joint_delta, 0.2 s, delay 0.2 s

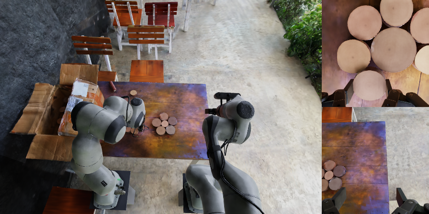R joints -6 -63 -6 -163 -1 126 -9, 350 -345 385, 46 -1 -89, 0 -100 1, 87. L joints -36 15 11 -148 -11 162 -111, 398 120 24, -1 1 -100, 99 11 -1, 56. Camera -149 -35 1277, 50 1 -86, 4 -100 1

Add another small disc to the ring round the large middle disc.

R500500500500500500500501 L504515496511477506527460
